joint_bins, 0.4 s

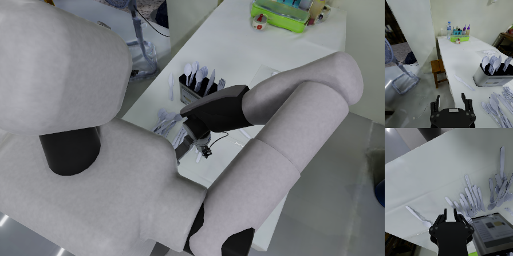R joints 107 19 -141 -120 14 31 34, 299 -79 48, 20 2 -98, 47 87 11, 21. L joints 8 18 -19 -116 2 53 -43, 465 314 146, 77 -24 -59, -28 -96 3, 70. Camera -64 -215 839, 47 22 -85, 43 -90 0

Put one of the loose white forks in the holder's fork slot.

124 124 128 132 77 93 150 74 128 128 128 128 128 128 128 255
